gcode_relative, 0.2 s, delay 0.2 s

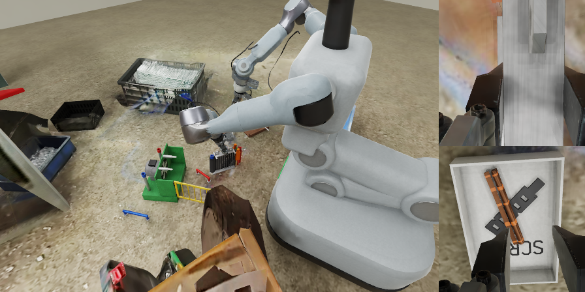R 432 -264 238, 17 2 -99, -11 99 0, 28. L 361 -32 113, -21 -24 -95, -78 63 1, 29. Camera -36 773 1090, 34 -62 -71, -88 -48 0

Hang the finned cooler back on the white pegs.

T1 G91 G1 X0.0 Y0.0 Z0.0 A0.0 B0.0 C0.0 S27.6
T2 G91 G1 X1.1 Y4.4 Z9.5 A-0.1 B0.1 C2.1 S0.0
